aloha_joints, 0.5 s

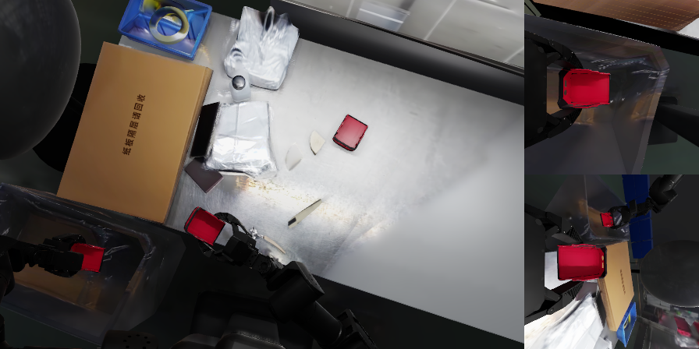R joints -12 -11 48 -132 -3 65 24, 323 176 130, 30 83 -47, 94 -35 -1, 76. L joints -30 103 -83 -84 10 -31 -35, 167 561 -21, 0 -26 -96, -100 1 0, 76. Camera 315 15 1502, 13 3 -99, 19 -98 -1
[-0.524, 1.796, -1.454, -1.464, 0.171, -0.543, -0.616, 0.81, -0.205, -0.193, 0.845, -2.309, -0.051, 1.129, 0.415, 0.81]

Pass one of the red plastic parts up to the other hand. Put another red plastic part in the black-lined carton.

[-0.523, 1.796, -1.455, -1.460, 0.170, -0.543, -0.613, 0.58, -0.208, -0.198, 0.843, -2.310, -0.049, 1.128, 0.411, 0.58]
